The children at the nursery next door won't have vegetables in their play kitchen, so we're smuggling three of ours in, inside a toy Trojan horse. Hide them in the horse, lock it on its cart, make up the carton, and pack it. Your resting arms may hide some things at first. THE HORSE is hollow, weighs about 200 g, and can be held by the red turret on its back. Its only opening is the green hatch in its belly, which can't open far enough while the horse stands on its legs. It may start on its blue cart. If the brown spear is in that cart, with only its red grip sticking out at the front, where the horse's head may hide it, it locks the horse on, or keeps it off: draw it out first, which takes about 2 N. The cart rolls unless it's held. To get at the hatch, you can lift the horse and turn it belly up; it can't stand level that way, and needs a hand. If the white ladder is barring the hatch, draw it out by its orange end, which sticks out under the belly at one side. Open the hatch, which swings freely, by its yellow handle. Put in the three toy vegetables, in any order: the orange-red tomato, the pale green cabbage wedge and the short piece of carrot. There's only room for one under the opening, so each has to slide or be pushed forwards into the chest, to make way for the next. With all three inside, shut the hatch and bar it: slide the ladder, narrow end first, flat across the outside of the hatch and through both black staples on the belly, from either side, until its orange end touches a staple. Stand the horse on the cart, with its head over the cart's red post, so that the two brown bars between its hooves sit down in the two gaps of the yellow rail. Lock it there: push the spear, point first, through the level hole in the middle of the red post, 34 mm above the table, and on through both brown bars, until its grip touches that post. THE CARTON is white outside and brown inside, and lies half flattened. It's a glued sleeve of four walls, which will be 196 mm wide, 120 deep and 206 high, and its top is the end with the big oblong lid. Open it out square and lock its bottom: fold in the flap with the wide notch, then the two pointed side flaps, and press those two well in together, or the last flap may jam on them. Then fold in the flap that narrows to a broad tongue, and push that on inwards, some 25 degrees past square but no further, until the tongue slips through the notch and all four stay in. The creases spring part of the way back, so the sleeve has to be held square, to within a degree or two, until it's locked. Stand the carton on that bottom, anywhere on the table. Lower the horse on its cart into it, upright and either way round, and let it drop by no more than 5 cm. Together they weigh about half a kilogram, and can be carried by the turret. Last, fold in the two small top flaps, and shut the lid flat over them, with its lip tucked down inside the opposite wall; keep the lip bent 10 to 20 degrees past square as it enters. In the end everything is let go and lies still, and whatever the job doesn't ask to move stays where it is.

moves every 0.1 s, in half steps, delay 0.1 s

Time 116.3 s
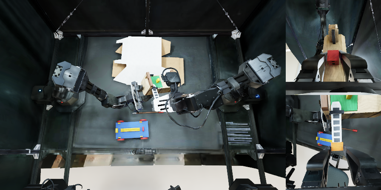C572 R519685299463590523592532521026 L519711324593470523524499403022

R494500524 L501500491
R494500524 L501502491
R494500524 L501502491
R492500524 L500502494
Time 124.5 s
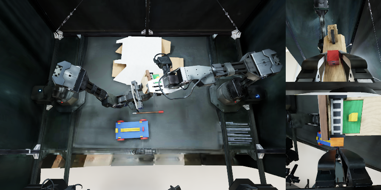C572 R515688311465594505592533522000 L519711325592471525525498403022

R497506510 L500500483
R497508508 L501500480
R497506510 L501500480
R502504493 L501500480503506501490
R506502481 L501500480503506501490
R512494463 L501500480
R516492445 L501500480
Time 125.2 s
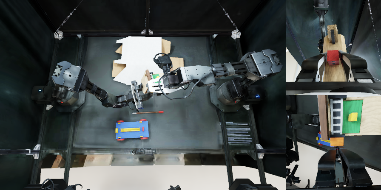C572 R516687310466594507592532520000 L519711324593471523524499403022

R515488439 L500502483
R514490435 L499502492
R511494444 L500500504
R510498453 L501500513
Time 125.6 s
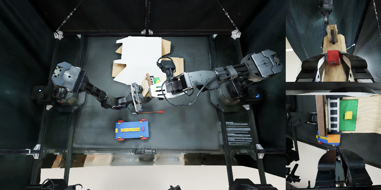C572 R517685305465593507592533520000 L519711321593471520521500402022

R506502464 L501500513
R503504469 L501500513
R502504471 L499500513
R503506469 L499500513
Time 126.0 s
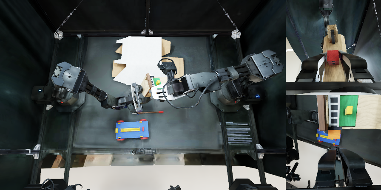C572 R518684304465593507592533520000 L519711321593471520521500402022

R504508471 L499500513
R504508471 L499500513
R504508471 L499500515
R504506471 L500500511
R504504471 L500500511
R504508471 L499500509
R504506471 L499500509
R504506471 L499502509
R503508469 L501502508
R504504471 L501500508
R504506471 L500502506
R504508471
R504508471 L500502504
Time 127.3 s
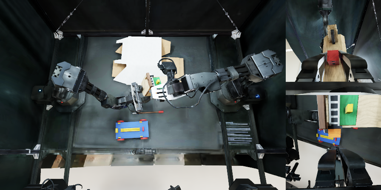C572 R518684304465593507592533520000 L519711322593471521522500402022

R503506469
R504508471 L500502504
R504506471
R504508471
R504508471
R504506471
R504506471
R504506471
R503506475
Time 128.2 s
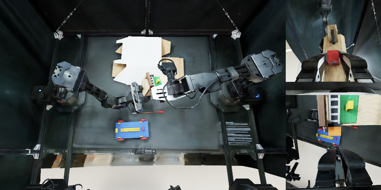C572 R518685302466594507592532521000 L519711322593471521522500403022

R501504485
R500502494
R500500496
hold
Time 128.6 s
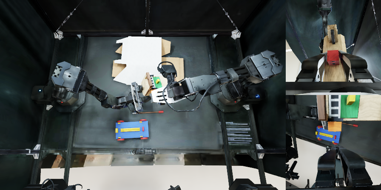C572 R518686301466594506592532521005 L519711322593471521522500403022

R520524486498490494535
R538548475498480490535
R548556475496458500525 L492500497487500501490
R548552475492440514506 L485500493475500503490
R545546483489436528500 L474498487459502505490
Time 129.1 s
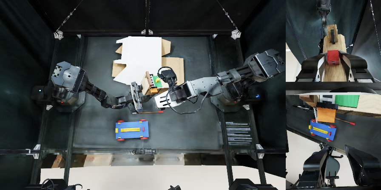C572 R525694296466594496585533542034 L518711324593473525524493403022

R543548488489440532500 L467498476447506507490
R540552493491444538500 L465496475443506507490
R538558494495448543500 L466498477442506509490
R533568496503452548500 L464498479442504509490
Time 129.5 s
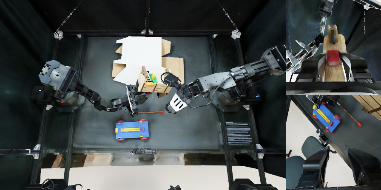C572 R532702294450583476553551568034 L512710321594485530522462410022

R528572500508458550500 L464500479440506510490
R518586508516468554500 L466502479439506508490
R513598517521480554500 L466502479441506507490
R499610526524496551500 L466502477441504507490
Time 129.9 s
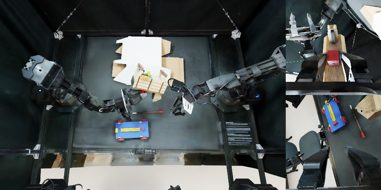C572 R535717295428563471513554583034 L505709319595502531523429433022

R494618528524506547500 L466502477440504510490
R493608526538502539500 L465504475440506510490
R497590525555494533500 L467504474439506508490
R498570522561492526500 L467506474441506507490
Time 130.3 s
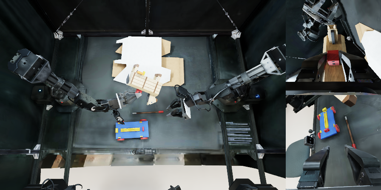C572 R533732298415550481501536593034 L499708317595515527525412460022

R500564523559494520500 L468504472441506507490
R502562523548496509500 L470504466441502507490
R500564523539500502500 L476502464441500507490
R501554521524502495500 L481502456441496507490
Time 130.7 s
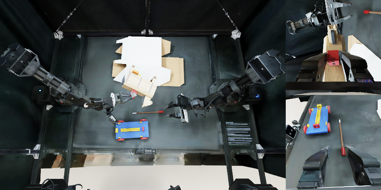C572 R531743301411546494495504600034 L492708314594527520528404499022

R501542515511504494500 L486500452440494506490
R502524510505502496500 L494492445439490504490
R501512508 L500488438441486503490
R500506506 L504488437441484503490
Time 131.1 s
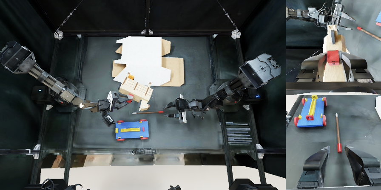C572 R531747302412548495495501600034 L490708309592535518529409531022

R503506507 L504488437441482503490
R501504508 L505492434443480502490
R503506507 L504496432444480504490
R503506507 L506496431446482503490
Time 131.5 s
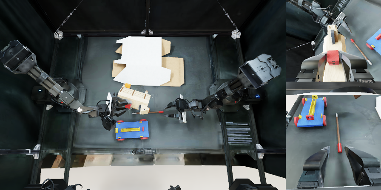C572 R531747302412548495495501600034 L489705300589542518522427565022

R503506507 L506496431446482503490
R501504508 L505496434446482503490
R502506510 L505494430444484504490
R503506507 L505494430444484504490
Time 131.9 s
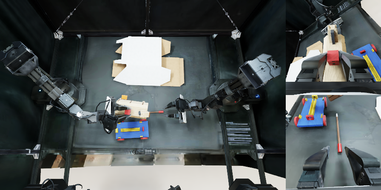C572 R531747302412548495495501600034 L489704292586549515511455588022

R503504507 L505494430446484503490
R503506507 L505502430446482503490
R504506509 L505508428446482503490
R501506508 L505528440462490502490
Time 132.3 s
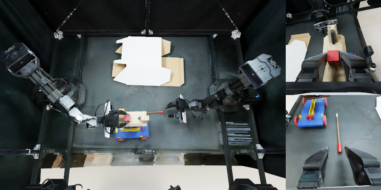C572 R531747302412548495495501600034 L488704284583555509496488599022

R501506508 L504546454477498500490
R503506507 L504550466490504502490
R503504507 L503552475499506503490
R501504508 L503540480503506501490
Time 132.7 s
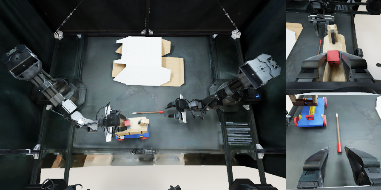C572 R531747302412548495495501600034 L489710281583556507492500600022

R504506509 L504530481504508500490
R504506509 L503522480504508500490
R503504507 L503516480503506501490
R504506509 L501514480503506501490
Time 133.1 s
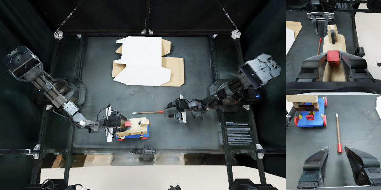C572 R531747302412548495495501600034 L489713281583556507492500600022

R501504508 L501510480502508499490
R501504508 L501510480503508501490
R503506507 L502510482503506501490
R504506509 L503510480503506501490
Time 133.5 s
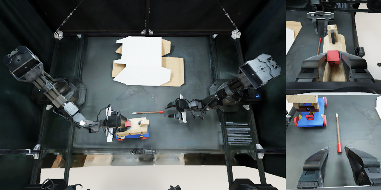C572 R531747302412548495495501600034 L489713281583556507492500600022

R503506507 L503510480502506499490
R504506509 L501510480503506501490
R503506507 L502510482503506501490
R504506509 L502510482503508501490
R504506509 L503510480503508501490
R504506509 L504510481503506501490
R503504507 L502510482503506501490
R501504508 L502510482503506501490
R504506509 L504510481503506501490
R504506509 L504510481503506501490
R504506509 L504510481503506501490
R503506507 L504508481503506501490
R504506509 L504508481503506501490
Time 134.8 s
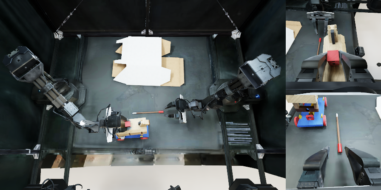C572 R531747302412548495495501600034 L489714281582556507492499600022

R503506507 L502504482500506500490
R504506509 L503502484
R504506509 L503502484500506500490
R501504508 L501502485
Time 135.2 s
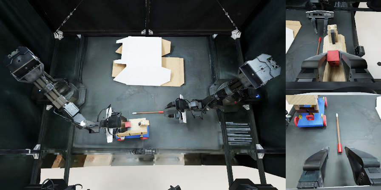C572 R531747302412548495495501600034 L489714280582556506493499600022

R503504507 L502500489
R504506509 L501502487
R493512511 L501504485504506500490
R485520512 L500504483508508499490
R480526514 L499504481510510498490
R480528516498504501500 L499506481510510498490
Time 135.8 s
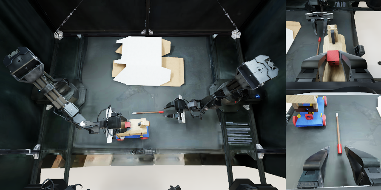C572 R529750302412548495494500600034 L488714279583556506495496600022

R488528513 L501514485511508500490
R492526512 L499520487509506501490
R497524510 L500526489506506500490
R499520509 L499528492
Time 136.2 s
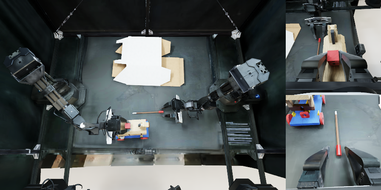C572 R527754303412547495495501600034 L488716279583555507496493600022

R503518507 L500526494503504501490
R503512507 L501526491
R503508507 L499528492
R503504507 L499524492
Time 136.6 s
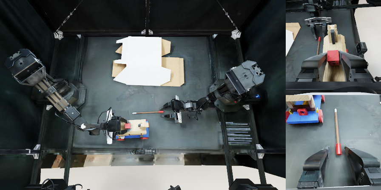C572 R527755303412547495495501600034 L488719279583555507496493600022

R503504507 L499518492
R503504507 L499518492
R503504507 L499518492
R504504509 L498518494
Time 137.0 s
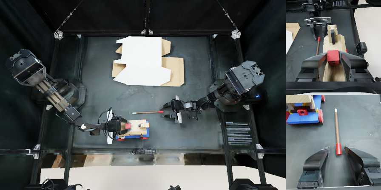C572 R527755303412547495495501600034 L489719279584555507497492600022

R504504509 L497518493
R503504507 L497516493
R504504509 L497516493
R504504509 L497516493
R504504509 L499516492
R503502507 L497516493
R503504507 L497516493
R503502507 L497516493
R504504509 L497516493
R504504509 L498516494
R504504509 L498516494
R503502507 L497516493
R503504507 L498516494
R503504507 L497516493
R504504509 L497516493
R503502507 L498516494
R504504509 L497516493
R503504507 L497516493
R504504509 L498516494
R504504509 L497516493
R504504509 L497516493
R503504507500502500466 L498520494
R503504507500502500466 L497522493
R503504507500502500480 L498526494
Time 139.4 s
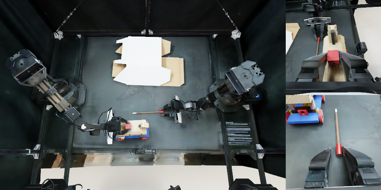C572 R527755303412547495494500600010 L489719279584554507497492600022

R504504509500502500491 L498528494
R504504509500504500491 L496530495
R504504511499504498491 L494532496502502506490
R504492509 L494532496502502506490
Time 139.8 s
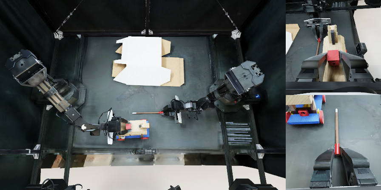C572 R527755303412547495494500600010 L489719279585553506497493600022

R504478509 L494534496503502507490
R521458511 L494532496501500508490
R542446514 L493532494501502508490
R571456496501502502491 L493532494501502508490
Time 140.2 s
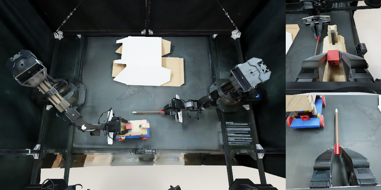C572 R530747303411546495495501600010 L489719279585553506497493600022

R590470479 L493532494503502507490
R587492448 L492532495503502507490
R574508429503500501491 L492532495503502507490
R576516429 L492532495501502508490
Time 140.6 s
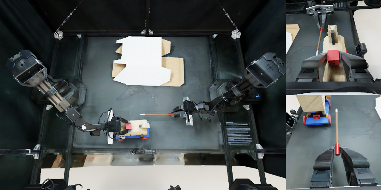C572 R544744292411545494494502600010 L489719279585553506497493600022

R578514436503502501491 L492532497503502507490
R553510448 L492534495501502508490
R527512460503502501491 L492534495501502508490
R497512486 L493532494503502507490
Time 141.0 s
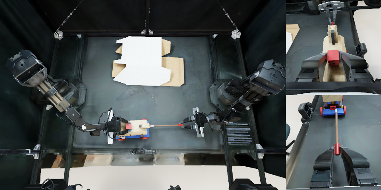C572 R552746282411545493493502600010 L490719279585553506497493600022

R480510499 L493532494503502507490
R476508505 L493530494501502508490
R478510508 L492532497501500508490
R486510508 L492532495503502507490
